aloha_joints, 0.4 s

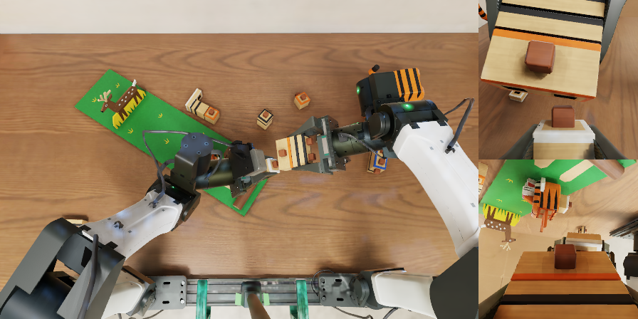R joints 8 90 67 -58 -54 91, 279 -87 205, 1 81 -59, -99 -9 -14, 63. L joints -31 89 31 36 47 18, 260 -37 164, 19 -95 -26, -98 -19 -3, 31. Camera 65 33 784, 33 -1 -95, -1 -100 0
[-0.534, 1.548, 0.535, 0.632, 0.816, 0.318, 0.34, 0.131, 1.577, 1.172, -1.020, -0.946, 1.589, 0.69]

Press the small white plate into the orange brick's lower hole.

[-0.541, 1.539, 0.545, 0.626, 0.819, 0.315, 0.00, 0.149, 1.574, 1.141, -0.990, -0.938, 1.616, 0.25]
